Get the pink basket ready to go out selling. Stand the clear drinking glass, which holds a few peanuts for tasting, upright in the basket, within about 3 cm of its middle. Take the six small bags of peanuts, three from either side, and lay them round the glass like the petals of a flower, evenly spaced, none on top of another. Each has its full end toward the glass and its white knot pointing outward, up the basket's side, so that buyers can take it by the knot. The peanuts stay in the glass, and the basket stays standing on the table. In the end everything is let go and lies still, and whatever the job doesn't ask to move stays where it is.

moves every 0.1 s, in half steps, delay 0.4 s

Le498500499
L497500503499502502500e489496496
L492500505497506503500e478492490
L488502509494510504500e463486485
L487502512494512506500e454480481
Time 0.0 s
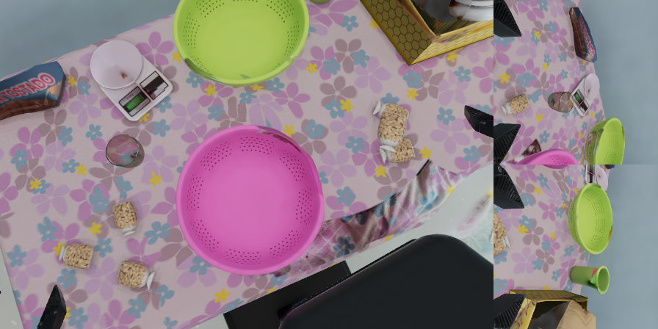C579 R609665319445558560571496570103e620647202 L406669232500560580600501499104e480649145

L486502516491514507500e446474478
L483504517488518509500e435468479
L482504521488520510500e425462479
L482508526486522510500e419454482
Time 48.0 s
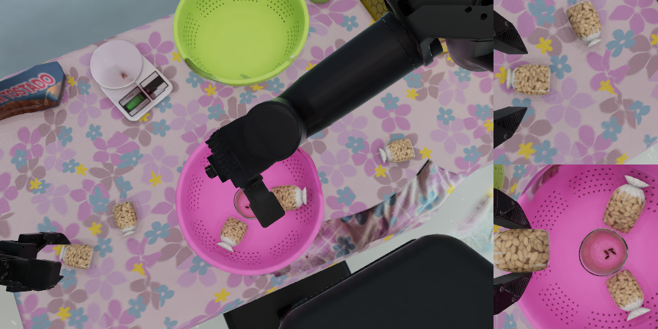C579 R491698289489598518416500447058e567590306 L396715235517599498486500401069e406592184

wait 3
R500510500 L500506500500500500506
R500522500 L499512502500500500506
R503530499 L498516499498502499505
R503530499e505536498 L499518497
R503530499e509540499 L499518496
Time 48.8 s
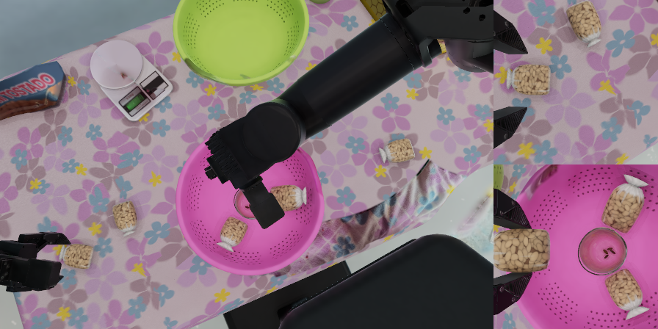C579 R491698289489598518416500446058e566591305 L396715235517599498486500401070e406592184

R503530497 L502518494
R502528501 L501518496500502500500
R502528501 L499518497
R503530499e506532496 L499518496
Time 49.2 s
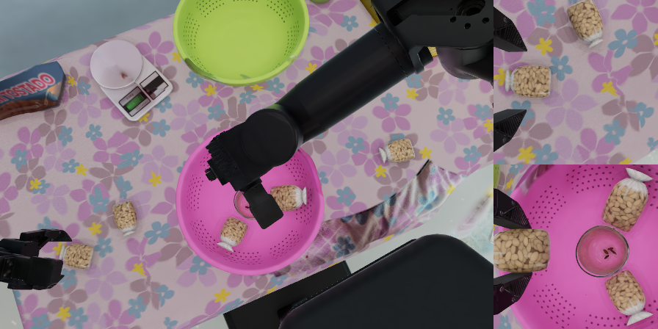C579 R491703289489598518416500446058e566595305 L396718236517598498485500401075e406593188

R503532499e508536495 L499518496
R503532499 L499518497498502499500
R502528501 L499518497
R503528499 L500518500499502502500
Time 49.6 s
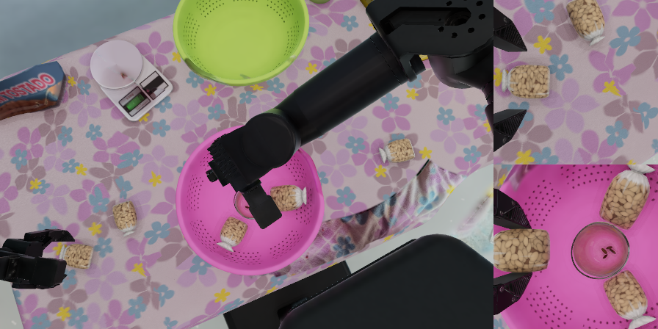C579 R491708289489598518416500446057e566600304 L396721236517598498485501401075e406594191

R503530499e505530493 L501518498
R503530499e507534492 L501518498
R503530497 L501518498
R504530501 L501518496
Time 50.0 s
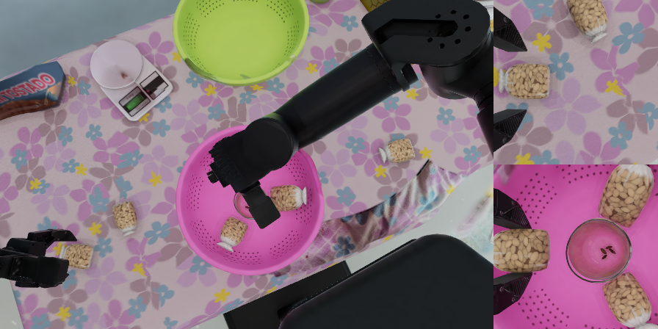C579 R491714289489598518416500446057e566605303 L395724236517598498484501401075e406595194

R502528501 L501516496
R503530499 L501516496
R503530499e506532489 L501518498
R504530499e509536488 L501518498
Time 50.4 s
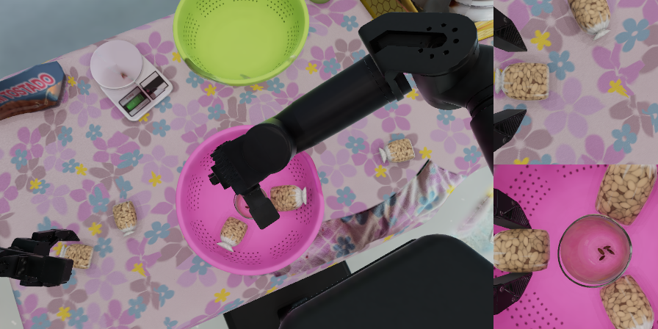C579 R491719289489598518416500446057e566610302 L395728236517599498484501401075e406597197

R505530498 L501518498
R503530499 L501518498
R500528500 L501518498
R503526497 L501520496
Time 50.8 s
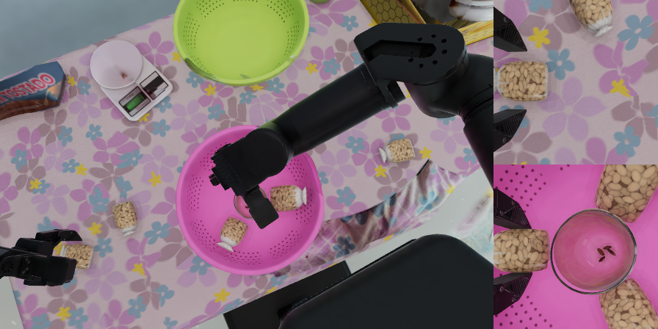C579 R491725289489598518416500446057e566614300 L395731236517599498484501401075e407599199

R504522499e508526490 L501520496
R503514499500500500514e512524491 L501514496498502499468
R503508499498502499509 L501506498498502499468
R504504499500502500507 L500502500500500500475
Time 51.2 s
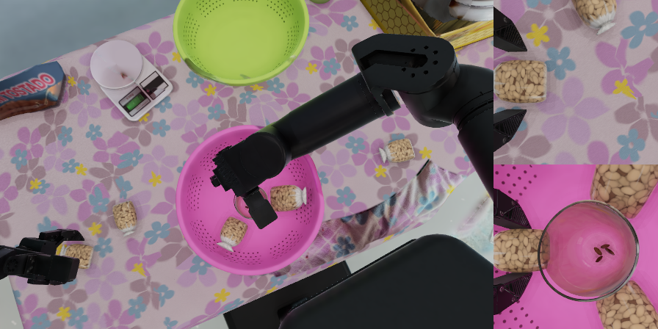C579 R491730289489598518415500447057e566619298 L395734236517599498484501401075e408601202

R501502503 L500502500500500500485
R502490501 L500492500500500500486
R501478503 L500480500500500500486
R499470504e519500505 L498472499
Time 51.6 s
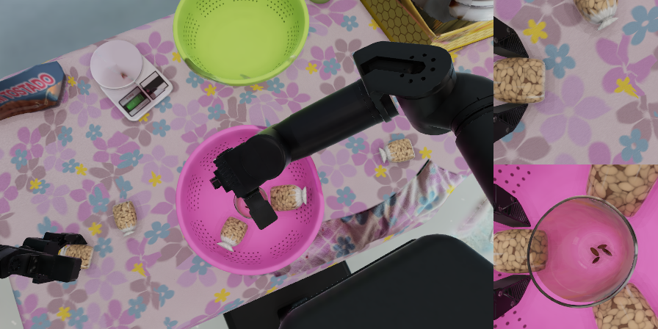C579 R491732288489598518416500446065e566622297 L396736236517598497483500401059e408603203

R499468504e519502505 L496470501
R501472498 L498470499
R501472498 L497470501
R501470503 L497470501
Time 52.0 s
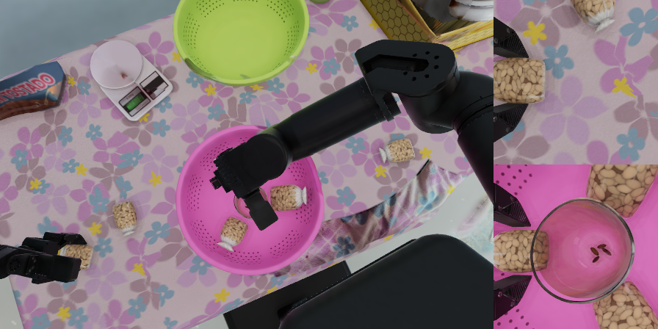C579 R491730288489598518416501446065e567621297 L396734236517598497483500402059e408602202

R501468504 L497470501
R499468504 L500470500500508500490
R499468504 L500472500500516500490
R501470504e513498505 L501472503502520501490
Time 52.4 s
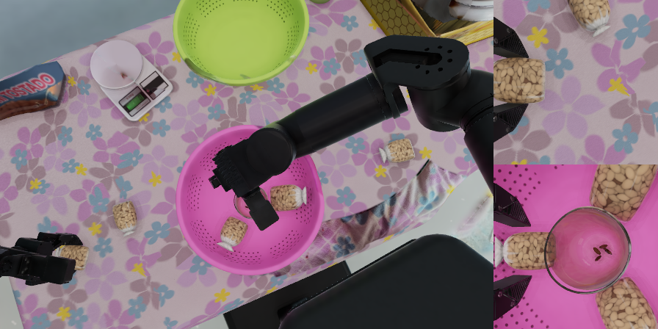C579 R491724288489598518415500447065e570620299 L396729236517598497483500402058e407598198

R501470504e516498504 L501472503502520501490
R504472501 L503470503500518500490
R504472499 L505470504500518500490
R507470505 L507472505500518500490
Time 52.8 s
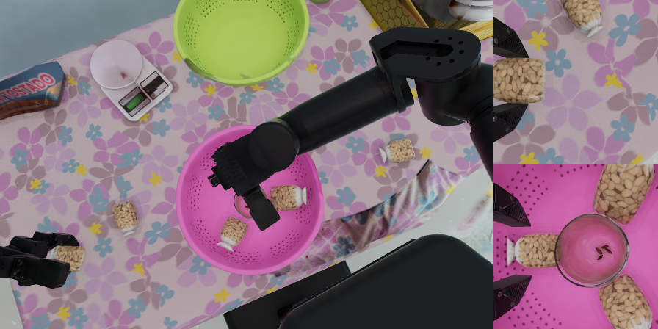C579 R491719288489598518415500447065e572618300 L396723236517598496475500403058e406595196

R507470505 L508474503500518500490
R511470506 L507474505500518500490
R511470504 L509472505500518500490
R513472505 L511472506500518500490
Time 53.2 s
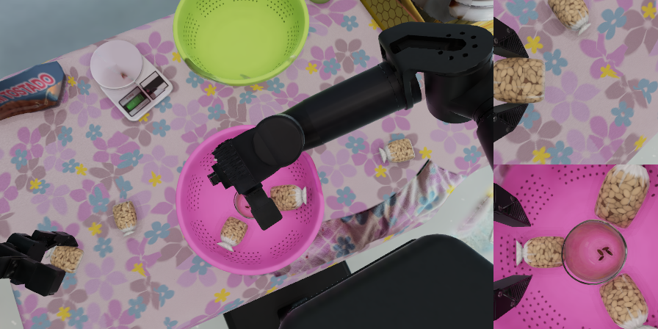C579 R492713288489598518415500447065e574617301 L397718236516598493462500407058e406592195

R513472505 L511474506502518501490
R515474505 L510476508502518501490
R515474505 L512474509500516500490
R517474506 L513474511500516500490
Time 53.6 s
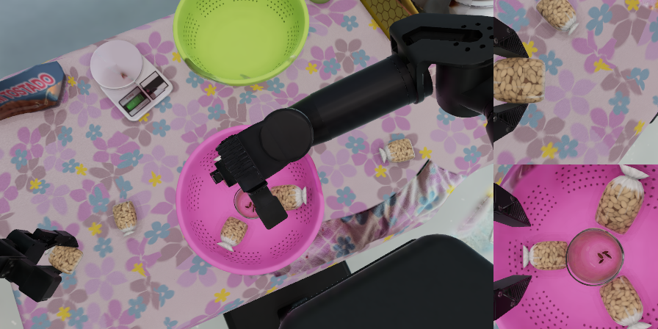C579 R494708289489598518415500447065e577615302 L399713237515598491450500413058e406590195

R517474506 L515474512502516501490
R509484505 L508484507502510501490
R503494503 L502492505
hold
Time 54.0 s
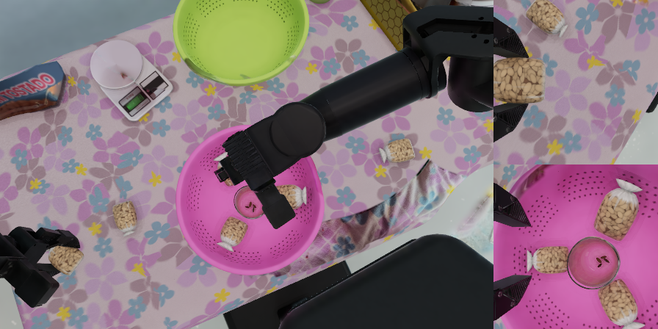C579 R497703289489598518415500447065e580613303 L401709237514598489441500420058e406588194

hold
R504498501498502499500e504496501
R513502500494508500500e511490504
R523506502489518502500e525482507
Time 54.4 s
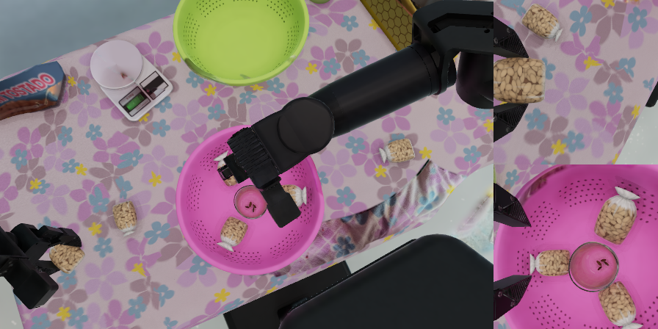C579 R498701289489598518415500447065e582611304 L402706239513598489436500423058e406587194

R537512503482530502500e538476507
R550512509480540503500e549468507
R558512521479550505500e557462506
R569512533480558503500e564456504
R581512546482568502500e570454500
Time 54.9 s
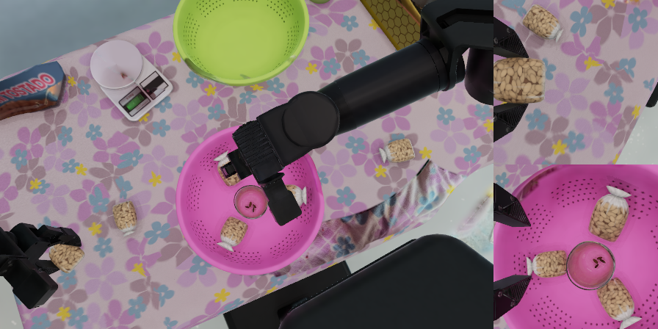C579 R501701289489599512411496455065e586609305 L402706239513599489436500423058e406587194

R595514560489574502500e577454494
R614516568494580500500e581454487
R634516570497582497500e581456480
R653516566501582492500e582460474
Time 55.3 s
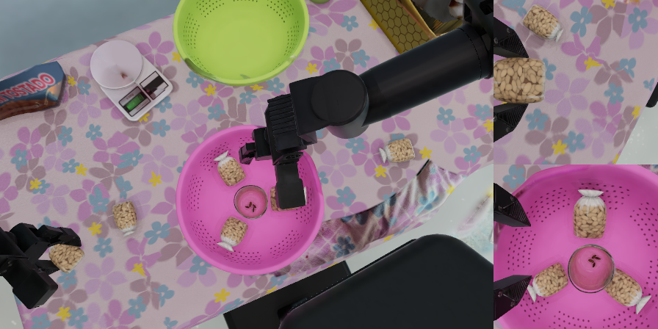C579 R512703293488599500401488493065e597602306 L402706239513599489436500423058e406587194

R672516553505580487500e580466467
R681514533506576483500e575472463
R684510509506570479500e569478461
R676506489506560477500e561484460
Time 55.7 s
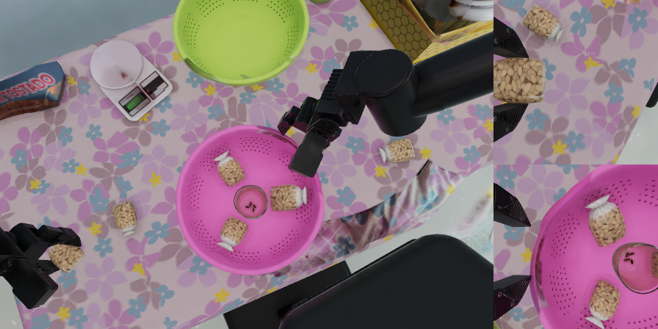C579 R536707306488599502414488549065e612593303 L402706239513599489436500423058e406587194

R661502471504550476500e554490462
R641498457501540479500e546492466
R611494457500532483500e537496469
R581494463499522485500e525500477
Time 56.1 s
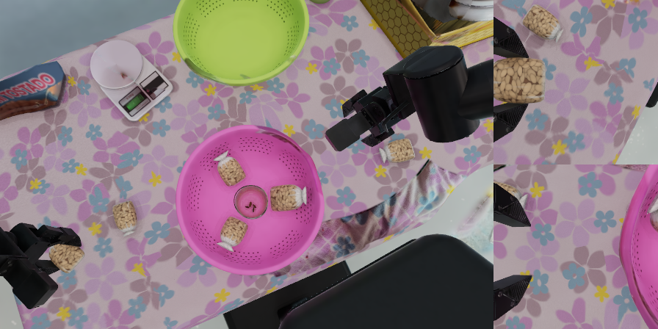C579 R572709311504599509449494586065e627588296 L402706239513599489436500423058e406587194

R547496476499512491500e513502488
R517500487e506500496
R505500498
hold
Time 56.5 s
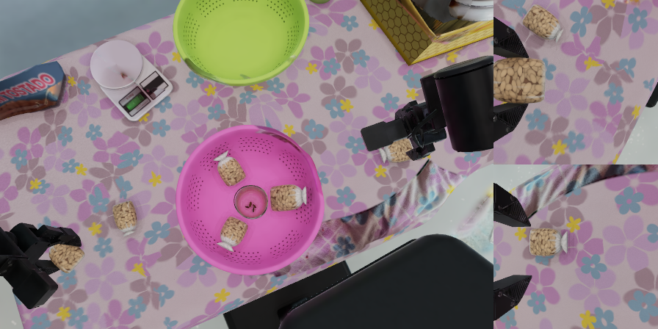C579 R596709304519598507472499596065e635587290 L402706239513599489436500423058e406587194

hold
hold
L505498510499506502490e500498511
L519496541500520506490e504494537
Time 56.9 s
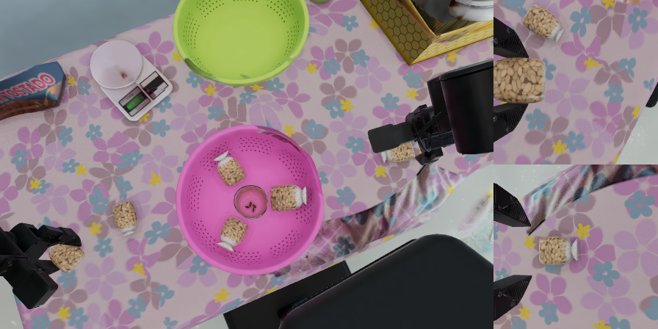C579 R602709301523597505477500597065e637587288 L402706239513599489436500423058e406587194

L547492583500542511490e510492574
L586490620503562514490e519492607
L634494648508576513490e534498631
L689498655511586510490e552508646
L745502647515592505490e569522650
L790500621520592499490e586532644
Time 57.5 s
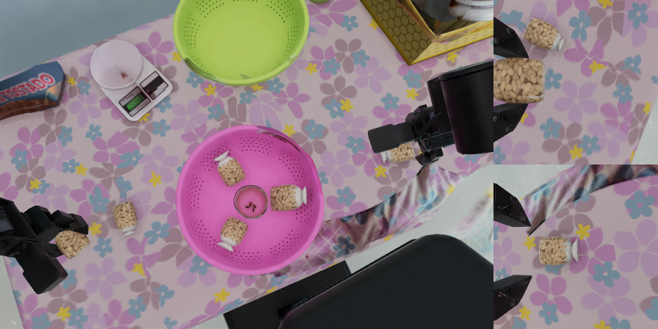C579 R602709301523597505477500597065e637587288 L407705250504599488422496437058e407586203

L693502561510556495490e557524584
L702494536512552491490e563528574
L738484535521560488490e578534579
L794468516523566478490e592536582
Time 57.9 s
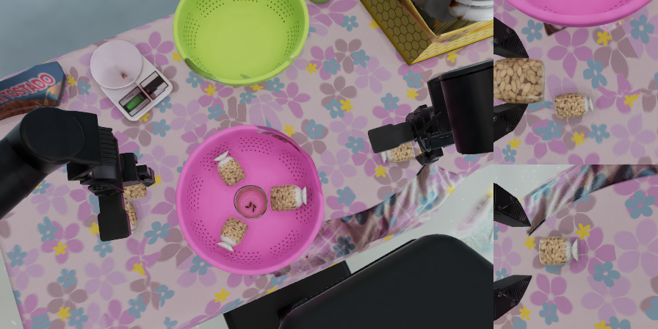C579 R602709301523597505477500597065e637587288 L444703281492600500401492490058e417587229

L729470489515548482490e576532559
L644478484509528488490e549522535
L561492490502512494490e522512514
L517502495
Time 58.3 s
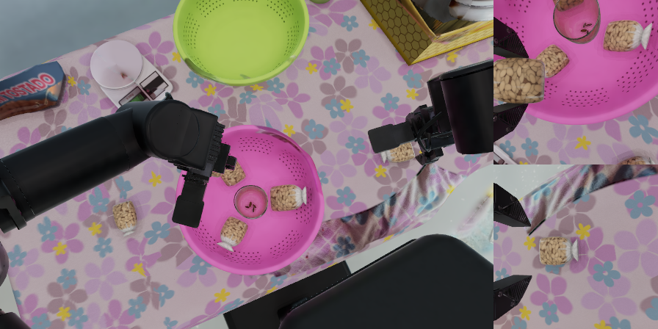C579 R602709301523597505477500597065e637587288 L489700291500599515405496530058e430592245

L503504499
L504502499
hold
L503502499
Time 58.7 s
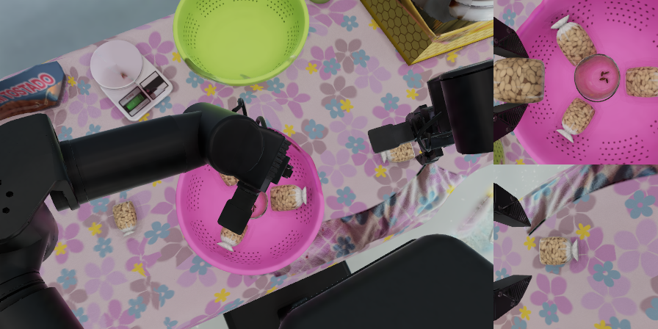C579 R602709301523597505477500597065e637587288 L513696289510597520411500547058e440596252

hold
hold
hold
hold
R500508500500500500506 L500512500
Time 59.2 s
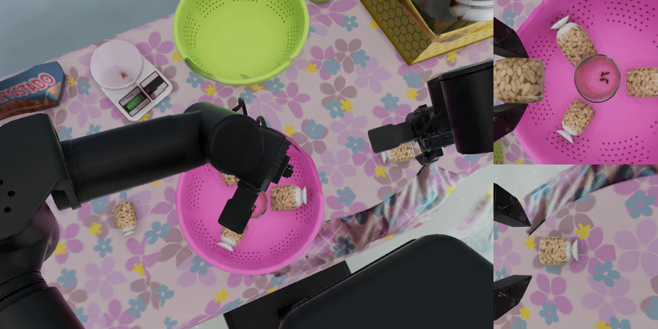C579 R602709301523597505477500597065e637587288 L514696289510597520412500547058e440596253

R502516501500500500506 L500524500
R501522498500500500505 L499532497
R501522498 L499532496
R499522497 L499532496
R501522498 L501532496e502530494
R501522498 L499532496e502532494
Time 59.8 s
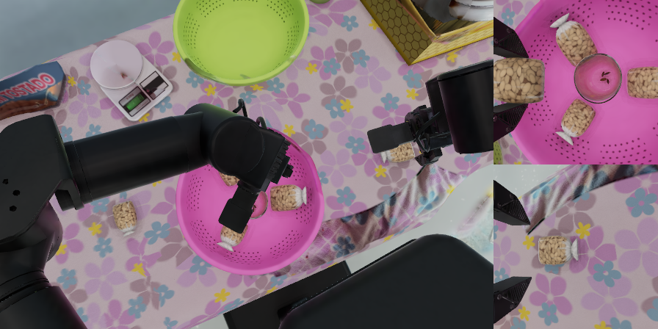C579 R602711302523597506477500597070e636587289 L514699290511597520412500547058e440598253

R501522498 L501532496
R498522499 L501530498
R499522497 L501532498
R499522497 L499532496
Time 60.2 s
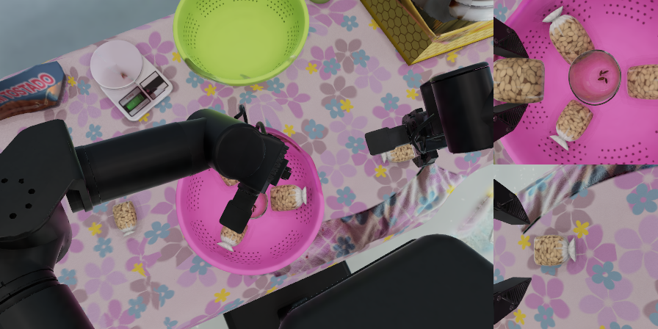C579 R602714302524597506477499597071e635589290 L513704290510597520412500547058e441601252

R501522498 L499532496
R500520500 L499532497
R501520498498498499500 L499532497e503530492
R499522497 L499532497e503532491
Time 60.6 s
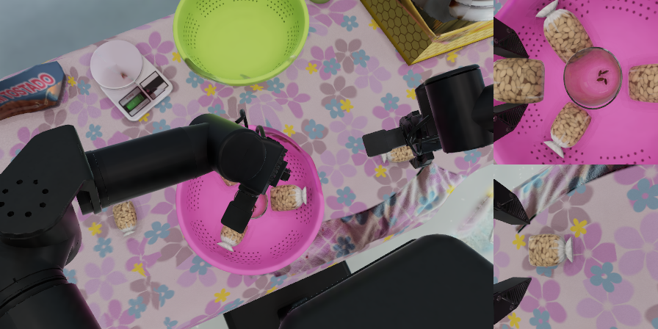C579 R602719302524597506477500597071e633592291 L514710290511597520411500547058e442606252

R500522500 L501532496
R501522498 L501532496
R499522497 L501532496
R499522497 L499532496
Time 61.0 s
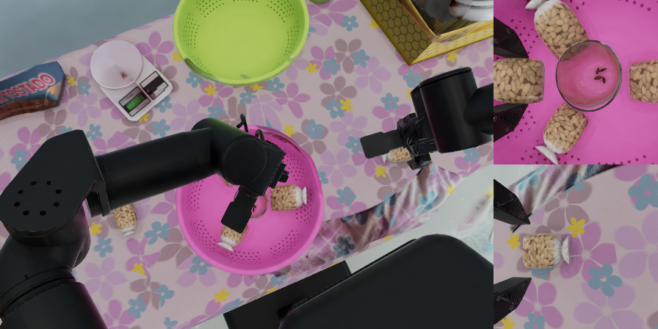C579 R603723302524597506477500597071e631594293 L514716290510597520412500547058e444610252

R498522499 L499532497
R500522500 L499532497
R499522497 L499532496e506530489
R499522497 L501532496e507530488
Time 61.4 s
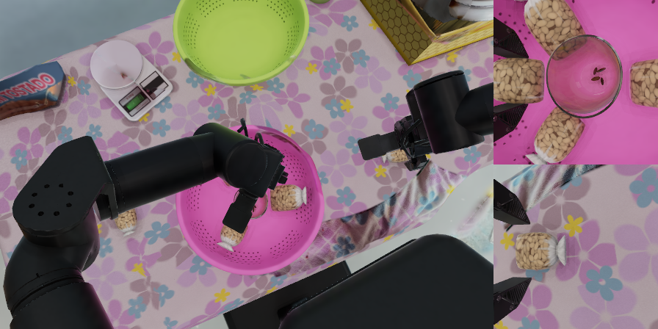C579 R603727302524597506476500597071e629596294 L514722290511597520411500546058e445614251

R499522497 L504532495
R498522499 L501526496
R499520497 L501520498
R498512499500500500473 L499512497500500500514
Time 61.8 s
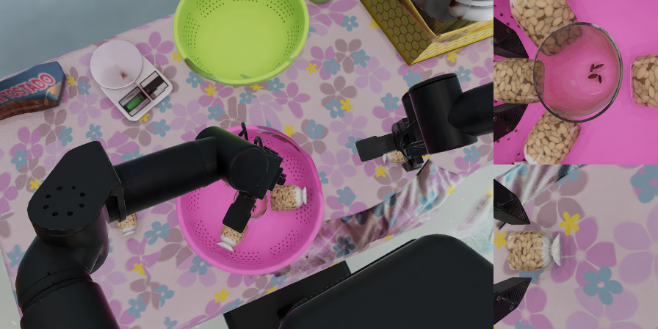C579 R603732302524597506476500597071e627599295 L513728290510597520412500547058e447618250

R499506497500500500473 L501506498500500500509
R498502499499500502478 L499504496500500500506e497514490
R498502499499500502486 L499504496e498516489
R498490499500500500486 L500494494
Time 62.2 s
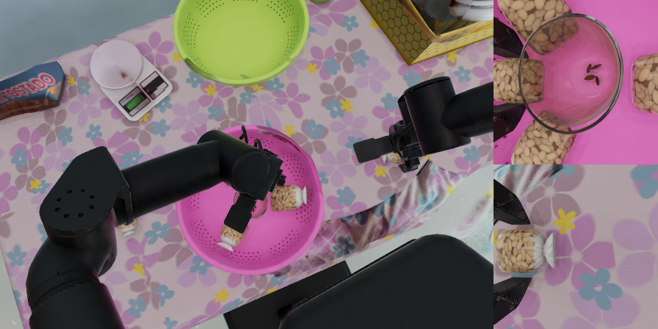C579 R603735302524597505476500597068e625601295 L514732290511597520411500546059e448621249

R498480499500500500486 L499484496
R500472500 L500474500
R502470501 L498470506
R500470500 L497470508
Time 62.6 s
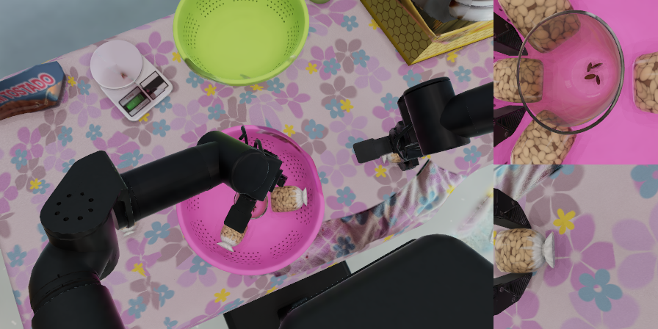C579 R603736302524597505476500597058e625601295 L514733290511597520411500546066e448623248

R500470500 L495472507
R500472500 L497470508
R500472500 L498470506
R500470500500496500490 L497470508e489500494
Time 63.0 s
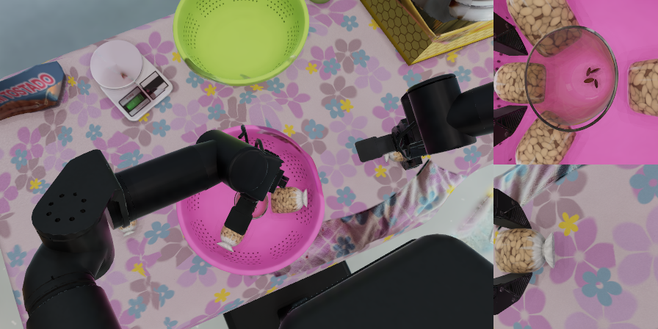C579 R602731302524597506476500597058e627598295 L514729288511598519411501546066e446621248

R501470498500494500490 L497470508e490502492
R501470498499492502490 L501472504
R500470500499492502490 L500474500
R501470498500494500490 L497472503
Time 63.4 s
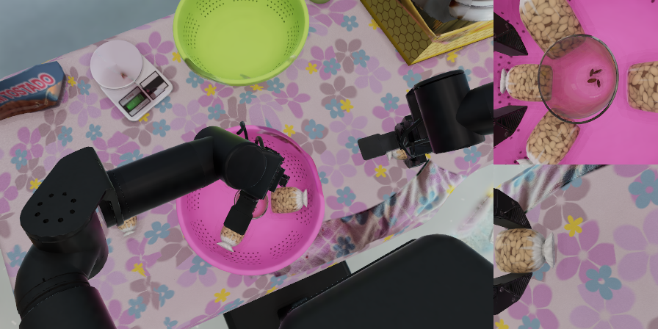C579 R602725302524597506476500597058e630595293 L514724289511598519411500546066e445619248

R500470500500494500490 L495470507
R500472500500494500490 L494470506
R500472500500494500490 L492472505
R501470498500494500490 L492472505
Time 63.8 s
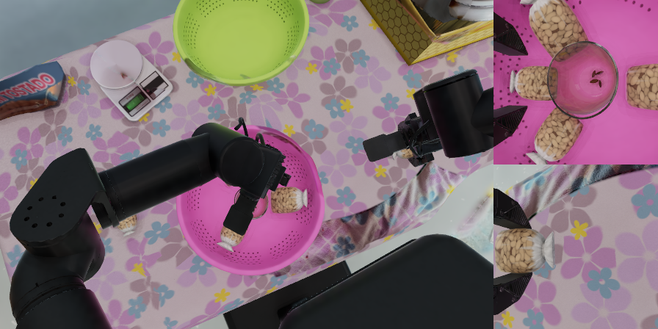C579 R602720302523597507470500596058e632591292 L514719288511598519411501546066e443618247

R501470498500494500490 L492470505
R500470500499492502490 L490470505
R500470500499492502490 L487472506
R501470498500494500490 L485472505
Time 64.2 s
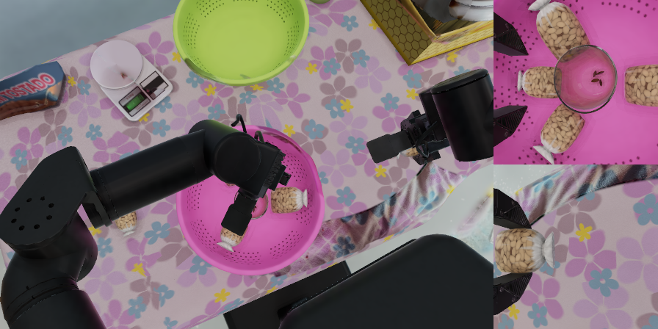C579 R602714302523597508466500594058e634587290 L514714288511598519411501546066e441616247

R498470499500494500490 L486472503
R497472501500494500490 L484474503
R497470501502492501490 L484474503
R497470501502492501490 L482474504
